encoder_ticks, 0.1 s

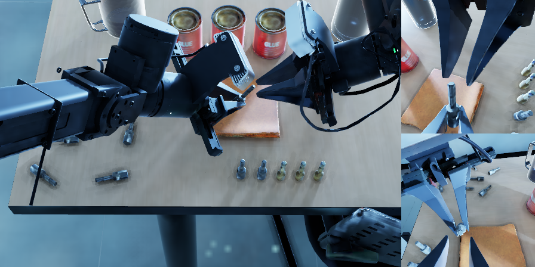R joints 7 126 97 -45 -65 -67, 429 -84 108, -5 91 -41, 99 -1 -14, 20. L joints -32 119 79 1 26 30, 422 -41 81, 36 -74 -56, -93 -36 -11, 12. Camera -6 -11 698, 52 2 -86, 3 -100 0
2133,3483,3152,1530,1306,1290,20,1683,3402,2945,2060,2348,2390,12

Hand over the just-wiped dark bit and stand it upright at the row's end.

2153,3483,3134,1591,1314,1335,20,1683,3402,2945,2060,2348,2390,0
